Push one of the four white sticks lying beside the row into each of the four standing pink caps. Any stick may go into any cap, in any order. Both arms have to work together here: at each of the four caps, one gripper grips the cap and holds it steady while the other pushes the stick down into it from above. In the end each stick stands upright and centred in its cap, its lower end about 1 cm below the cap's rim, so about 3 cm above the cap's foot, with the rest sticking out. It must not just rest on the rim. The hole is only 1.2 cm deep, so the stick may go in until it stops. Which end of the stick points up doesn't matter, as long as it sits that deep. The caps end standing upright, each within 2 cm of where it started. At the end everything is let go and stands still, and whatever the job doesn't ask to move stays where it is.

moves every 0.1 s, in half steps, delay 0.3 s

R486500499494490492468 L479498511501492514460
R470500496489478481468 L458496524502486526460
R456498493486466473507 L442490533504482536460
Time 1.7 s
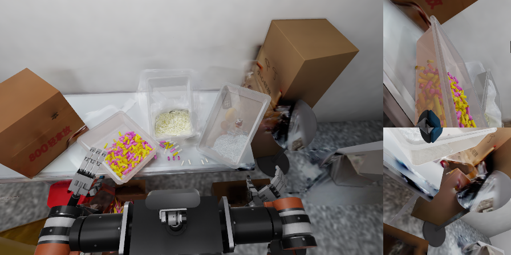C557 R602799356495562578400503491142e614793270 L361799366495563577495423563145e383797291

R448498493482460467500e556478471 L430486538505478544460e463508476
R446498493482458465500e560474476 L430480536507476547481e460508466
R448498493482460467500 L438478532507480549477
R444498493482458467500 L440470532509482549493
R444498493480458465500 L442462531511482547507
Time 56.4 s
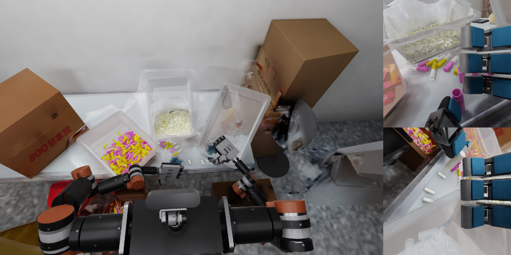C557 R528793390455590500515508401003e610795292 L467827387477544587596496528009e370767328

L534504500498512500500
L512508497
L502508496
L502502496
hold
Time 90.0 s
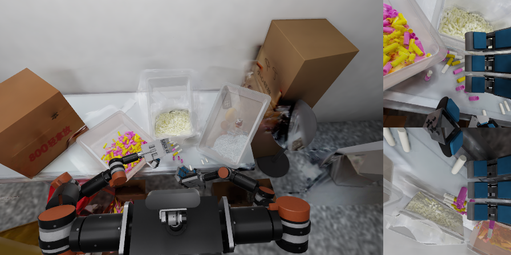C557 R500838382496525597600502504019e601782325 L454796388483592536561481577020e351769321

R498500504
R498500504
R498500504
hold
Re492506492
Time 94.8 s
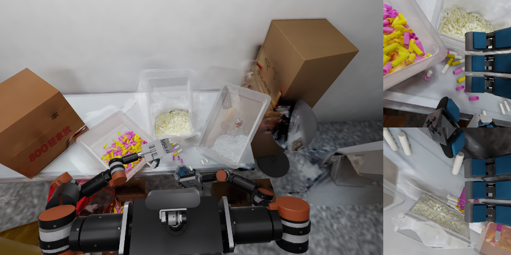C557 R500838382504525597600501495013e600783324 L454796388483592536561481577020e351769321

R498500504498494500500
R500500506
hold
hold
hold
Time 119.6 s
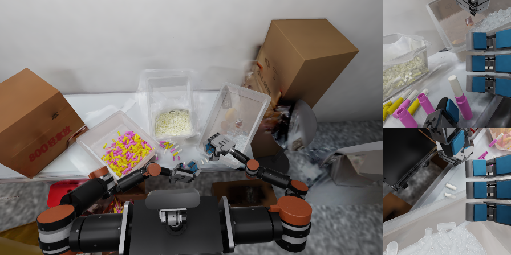C557 R530797390483595473519476405016e639766328 L492829389507517598600495494024e394766327

L496500500
L490500499
L490500499486490497500
L494500500474480496500
L498498502474478496500
L500498502472478494500
L500500502472478492500
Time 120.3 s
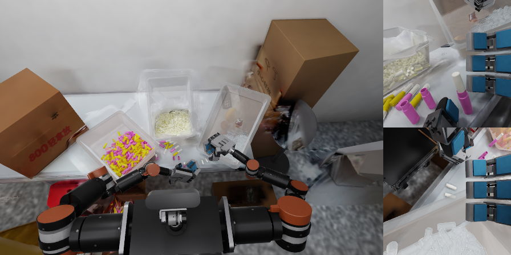C557 R530797390483595473519476405016e639766328 L490830389502525597600494500024e393766327

L502498502472478492500
L500500500473478490500
L500498500475478488500
L500500500473476488500
L500500500473478486500
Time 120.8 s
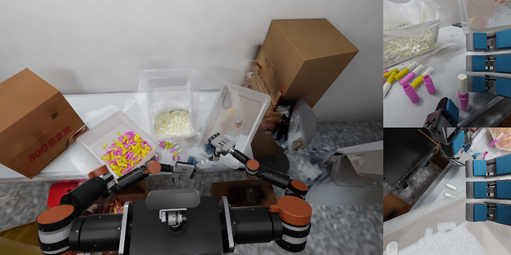C557 R530797390483595473519476405016e639766328 L490830389484550585597491523024e395764328

L500500500475478484500
L498502500475478484500
L500500498477478483500
L500500500477478481500
L498502500477478479500
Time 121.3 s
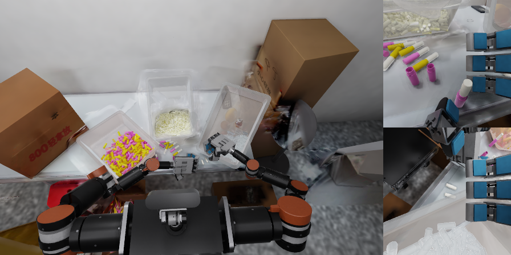C557 R530797390483595473519476405016e639766328 L490830388476572565588488546025e395765327

L498502500477478479500
L500502498479478477500
L500500498481478477500
L500502500483484481500
L504502504489488485500
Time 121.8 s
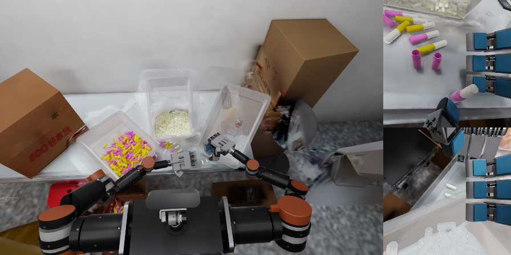C557 R530797390483595473519476405016e639766328 L490829388481588543573484566025e393770324

L506500504494492492500
L506500502
L504500504
L502500504
hold
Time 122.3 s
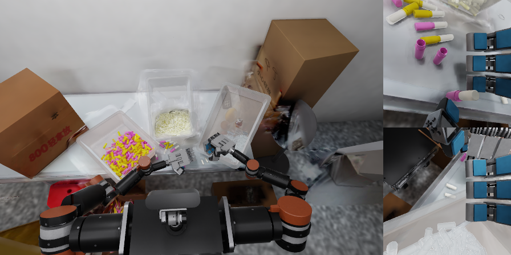C557 R530797390483595473519476405016e639766328 L491830389488594532563482576025e393774320

hold
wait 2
L502504500
L504508502
L502504500
hold
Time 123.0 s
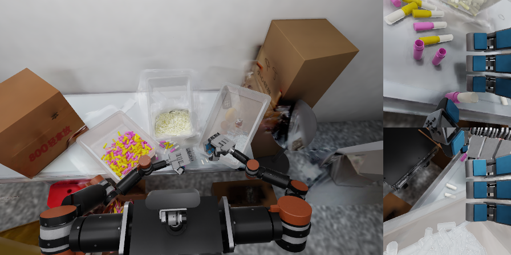C557 R530797390483595473519476405016e639766328 L491830390488594532563482576025e394774320

hold
hold
hold
L500500500500500500484
L500500500500500500484
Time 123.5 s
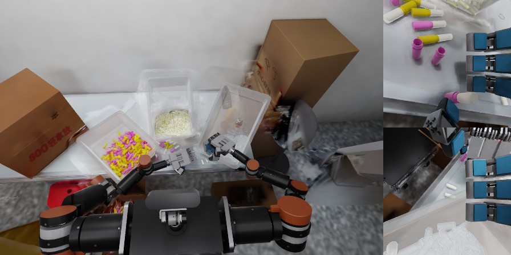C557 R530797390483595473519476405016e639766328 L491830390488594531562482576025e395773320

hold
hold
hold
hold
hold
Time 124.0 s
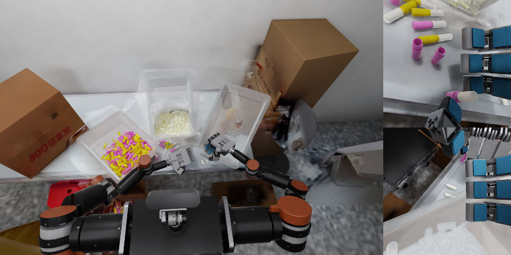C557 R530797390483595473519476405016e639766328 L491830390488594532562482576011e395774320

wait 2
L498494500
L498486500
L464482506500492502500
L427480510500484502500
L417482519504484502500
L418484527504484502500
L423486541502486502500
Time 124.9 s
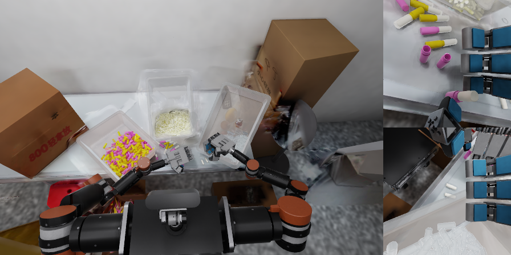C557 R530797390483595473519476405016e639766328 L486827390487595529558484580011e388774322

L427488552504486502500
L443502545500488500500
L458516532500492500500
L477522517500494498500
L492522504
